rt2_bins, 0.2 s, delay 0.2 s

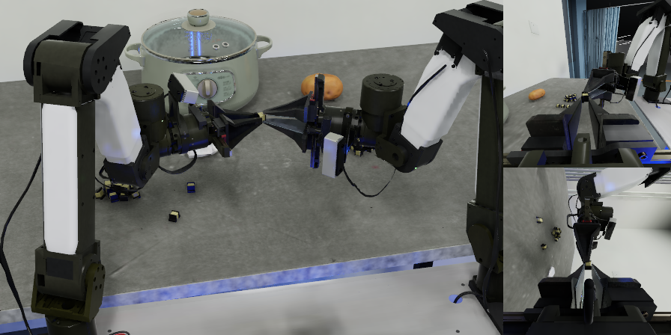R 300 -26 162, 40 92 1, -1 0 100, 12. L 301 1 158, 20 -98 0, -98 -20 -1, 12. Camera -756 208 748, 83 -16 -53, -19 -98 0

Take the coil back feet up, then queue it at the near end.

0 128 128 128 128 128 128 255 128 128 128 128 128 128 180
